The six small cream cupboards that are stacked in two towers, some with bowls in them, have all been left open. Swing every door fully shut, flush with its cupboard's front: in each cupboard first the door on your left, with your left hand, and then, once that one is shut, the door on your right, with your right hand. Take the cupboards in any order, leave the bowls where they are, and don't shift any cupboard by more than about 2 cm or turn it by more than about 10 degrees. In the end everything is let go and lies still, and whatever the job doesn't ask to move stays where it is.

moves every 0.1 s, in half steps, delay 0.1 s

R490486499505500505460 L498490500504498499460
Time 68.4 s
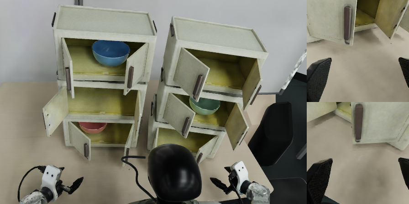C540 R594708394445543571579499562082e605692318 L460708381547521586588487455082e464699304

R480472499512500512460 L498480502507496497460
R452436499529498524460 L495452503516490490460
R430408498541498536460 L493428505524486485460
R411384497548494543463 L489402506533482483462
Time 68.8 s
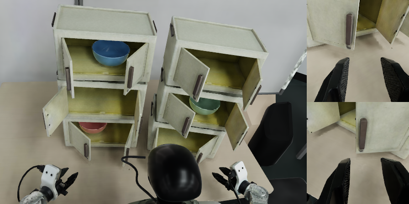C540 R589702394442531575579500561029e603695317 L460704381544516588590487458031e465700303

R406376496550492548480 L487388508537478483478
R403372500548484545500 L487378508541478484500
R403372502546480545500 L487376506541478484500
R402380506538474542500 L487380506540478486500
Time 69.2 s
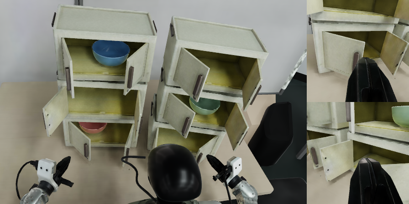C540 R574680395436490576576501564000e596702319 L457686383532492594593486467000e467702304

R404386508533470539500 L487382506538478489500
R406390508525468534500 L489386506536480491500
R406396508522468531500 L489392506533480493500
R400400506515472524500 L489394506531480496500
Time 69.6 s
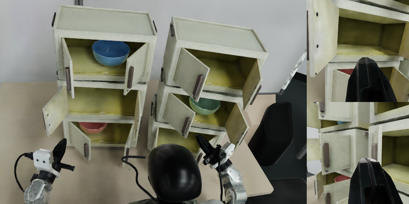C540 R556655398431456558564500577000e592706338 L454663385516466593597487479000e466703311

R396404507511476520500 L489396506529480498500
R388412504504488513500 L489398508527482498500
R384418503503498510500 L488400510527482498500
R376426508499512510500 L490406513523482497500
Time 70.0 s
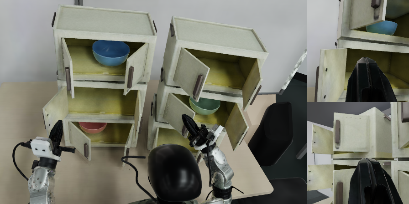C540 R541639399433444549559500581000e586702356 L452646386505452587599490488000e462701318

R369432513497522508500 L490412515519484497500
R378440519493526503500e402424579 L492426513513488496500
R392448523490526499500e406420559 L494438513511490496500
R420466521487518494500 L496460514505496493500
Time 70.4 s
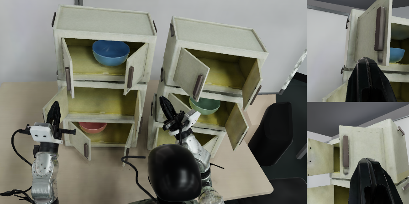C540 R521624400442440556567505574000e570691373 L450630388496441581599490497000e458695327

R443476516485510494500 L498470512501498494500
R470492512489506494500 L499486508
R481498503495500495500 L503498508
R488500496 L503502507
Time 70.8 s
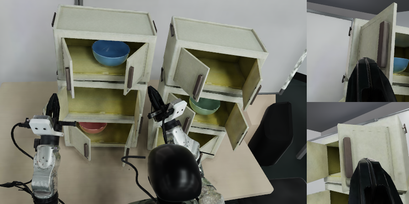C540 R514620404446446565573509568000e561683377 L449625389493440579599488500000e456692330

R489496492 L503500505
R491496493 L503500505
R489496492 L503500505
R491496495 L501500504
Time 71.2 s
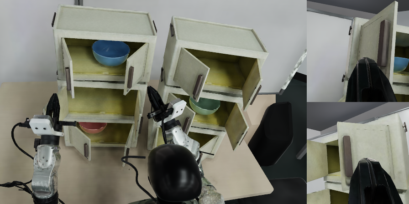C540 R513620404446446564573508568000e561683377 L449625389493440580599487500000e456692330

R493498495
R496498497
hold
hold
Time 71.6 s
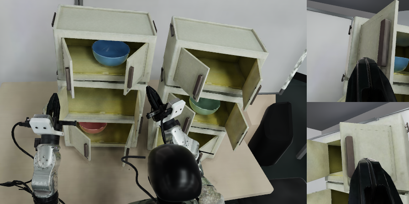C540 R512620403445446564572508569000e561682377 L449625390493440580599487499000e456691330

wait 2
L501498518500502498500
L501498536
L512498558499502496500
L520498570497502495500
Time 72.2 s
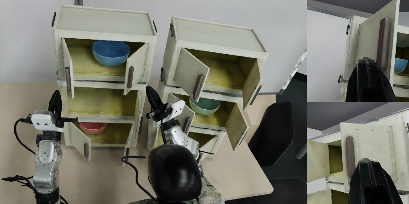C540 R512620403445446564572508569000e561682377 L450624393494440580599486497000e457690333

L542502571493502495500
L556504563491502495500
L569502569484500496500
L573500579480500497500
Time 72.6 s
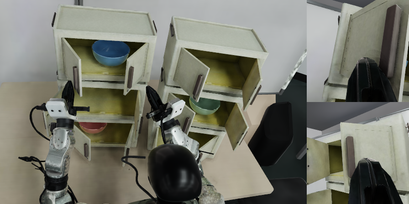C540 R512620403445446564572508569000e561682377 L458623405493443582598482496000e459687342

L558504587476498497500
L541512593474496496500
L520514582478494497500
L508510570484494498500
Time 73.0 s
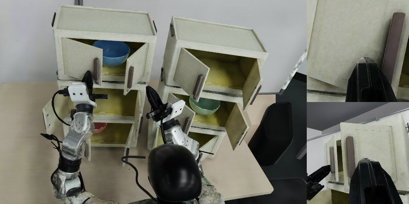C540 R512620403445446564572508569000e561682377 L468622418492453588598479498000e463680352

L501508549490494499500
L499504532496496499500
L502498512
L504492503
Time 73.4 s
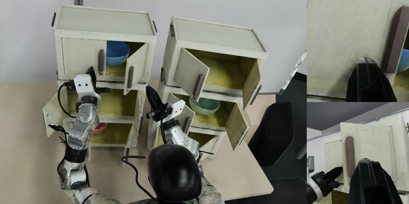C540 R512620403445446564572508569000e561682377 L468624427489460591598478502000e465677356

L504492499
L504492499
L504492499
L504492499
L504494499
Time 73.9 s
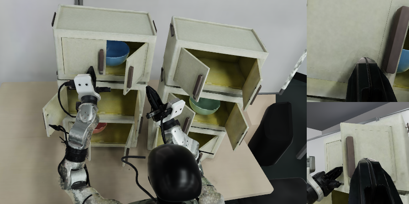C540 R512620403445446564572508569000e561682377 L468624427489459591598478502000e466677356

L504494499
L502496498
L500496498
hold
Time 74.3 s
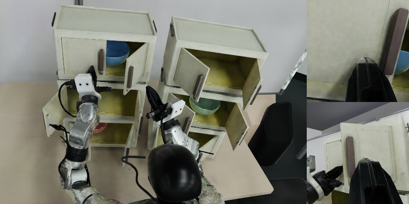C540 R512620403445446564572508569000e560681377 L468624427489459590598478502000e466678356

hold
R488498512495502495500 L494504485
R478496525487502492500 L486512472500504500500
R461498543478502487500 L467530439500506498500
R453502556470504485500 L456544413500510498500
R449504559468506487500 L452548388503514496500
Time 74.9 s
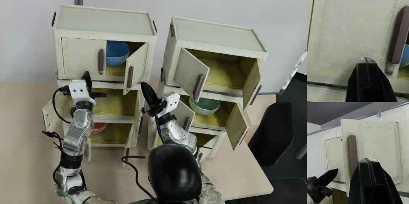C540 R506618408442456568573509568000e556675378 L462630419490460591598479501000e462683348

R449508557467508489500 L449542375505516497500
R447514559469508491500 L444544375503514494500
R444518563471508494500 L439544376503512496500
R451522570474506498500 L426546384503510494500
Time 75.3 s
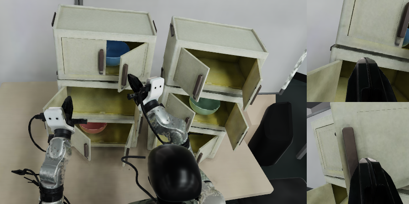C540 R496619415441471575575516564000e550668378 L453640401495461592597476495000e457692331

R463522575478504501500 L416556397499508496500
R474520567485498504500 L400566437493506493500
R484514556491494507500 L391574474489502494500
R494506540498488512500 L393576525487500494500
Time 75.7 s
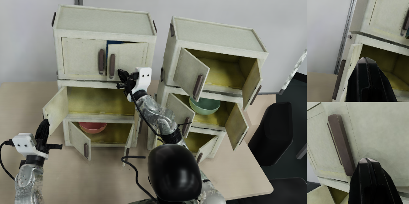C540 R489624427441482578574525562000e545663376 L439651387499463593595471490000e459696318

R498496526504484515500 L406576559484500496500
R508484499508486517500 L450560580486500496500
R517478482508490515500 L486550583486498496500
R528474444510498516500 L531532567492500499500
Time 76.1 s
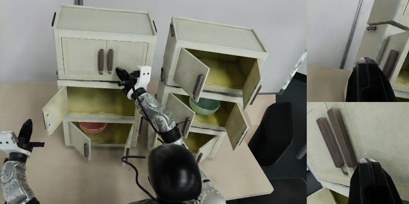C540 R488625430436477573566531568000e546666376 L426661398498467594594467491000e457694324

R539474413510504516500 L549524554494498501500
R552494390514510518500 L570512522
R555508375521510519500 L581498500501502506500
R560528377525512520500 L596500494501502506500
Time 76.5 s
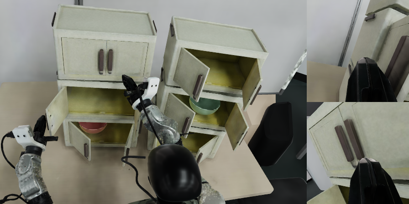C540 R496626415442468575567534566000e548677375 L435665404497470595594467493000e460698327

R561528373529510520500 L604494495503502505500
R567540388529514520500 L607494514501500506500
R568546397530514518500e540594449 L609496532497500508500
R567558427524510514500 L597502557491496507500
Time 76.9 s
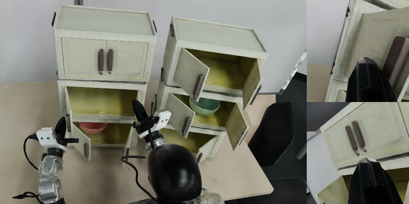C540 R505634399451455574568532565000e553693369 L450663406497467594595469492000e465703327

R570562452522506513500 L585506571489494506500
R568572492511488506500 L560512575485492504500
R566572518504470501500 L543518577483490504500
R555558528497466495500 L523522566482490501500
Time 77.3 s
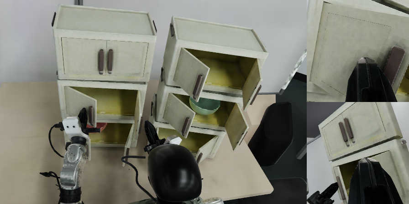C540 R517649395452449571569529567000e568707358 L464661417495470595596472496000e469703337

R546542531491470495500 L514524557482492501500
R529532522491484495500 L506522539486494500500
R520532517491498493500 L502518529488496500500
R511518506 L502514516492496501500
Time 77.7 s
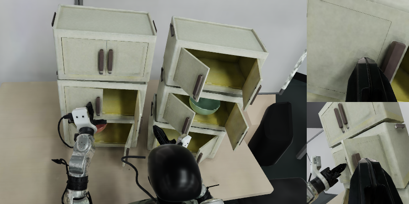C540 R523658401440455566560530574000e583707351 L466663426490477597596472503000e471701345

R506508501 L501512508
R504502499 L502508502
R504502499 L502508500
R504502499 L502508500
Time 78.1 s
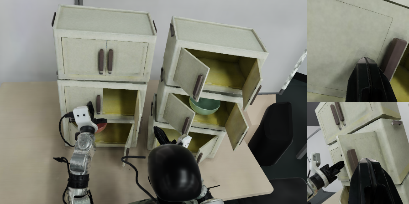C540 R524660401440457567561530573000e583707350 L466663427489478597596472504000e471700346

R503502496 L502506500
L502508500
L502506500
L502506500
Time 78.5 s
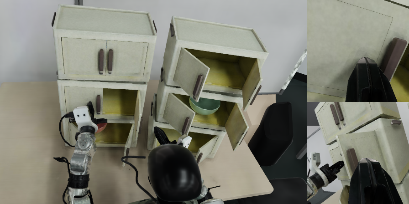C540 R524660401440457568561530573000e584708350 L466663427489479597596472505000e471700346

L500504500
hold
hold
hold
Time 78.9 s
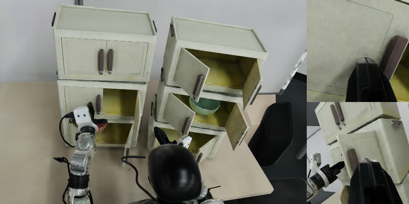C540 R524660401440457567561530573000e583707350 L466664427489480597596472505000e471700346

hold
R488500514 L497508493498502498500
R476498527500498502500 L496514485
R455500542496496501500 L489530462495500493500
R440502548492496501500 L486534443493498491500
R429506542490496499500 L483550425490498488500
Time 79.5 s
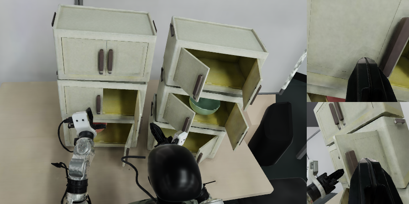C540 R518659406439457566559532575000e577706355 L465672422488487598595470507000e471704339

R424510533487498494500 L482554417488500488500
R415514526486500488500 L480560412488498488500
R408514523485504482500 L482560415488498488500
R405518539484508473500 L485566421487498490500
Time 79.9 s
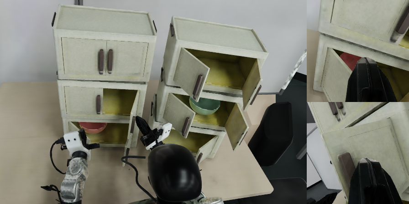C540 R504660411437465569560535572000e567703363 L461686407486500599593465513000e471708323

R407524555483510467500 L488568428487498492500
R425524570483512467500 L489562448488498496500
R441528574482514469500 L489552466490498499500
R466524570483514477500 L486534502494498501500
